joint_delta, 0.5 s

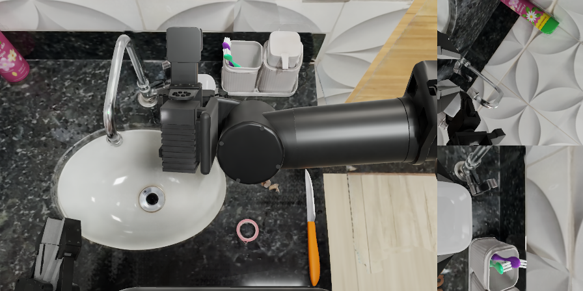R joints -82 -19 100 -109 -127 -8 -84, 469 49 135, 64 -1 -77, -1 -100 1, 74. L joints 76 23 -5 -143 42 -32 -4, 227 235 173, 99 -11 2, -10 -79 60, 35. Camera 157 2 757, 33 0 -94, 1 -100 0

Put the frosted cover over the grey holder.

R333482465432356485451459 L500500500500500500500501
